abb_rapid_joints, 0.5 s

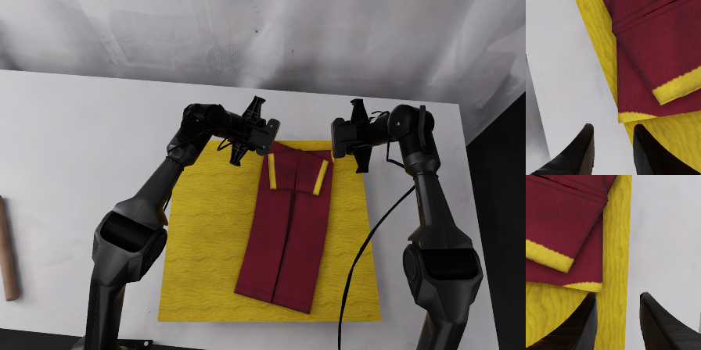R joints 4 130 -123 24 68 -101, 524 -153 160, 30 39 -87, 91 15 39, 27. L joints -21 132 -123 -25 55 105, 527 37 148, 35 -47 -81, -80 30 -52, 25. Camera 81 -5 899, 41 4 -91, 9 -100 0
T_ROB_R: MoveAbsJ [4.0,130.3,-122.9,23.7,67.6,-101.5], vmax, fine, tool0;
T_ROB_R: g_MoveTo 27.1;
T_ROB_L: MoveAbsJ [-21.2,132.2,-123.3,-25.1,55.3,105.2], vmax, fine, tool0;
T_ROB_L: g_MoveTo 25.5;

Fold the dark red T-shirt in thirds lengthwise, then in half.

T_ROB_R: MoveAbsJ [4.4,131.3,-122.6,23.8,67.4,-101.2], vmax, fine, tool0;
T_ROB_R: g_MoveTo 26.7;
T_ROB_L: MoveAbsJ [-21.2,132.2,-123.3,-25.8,55.2,105.2], vmax, fine, tool0;
T_ROB_L: g_MoveTo 26.4;
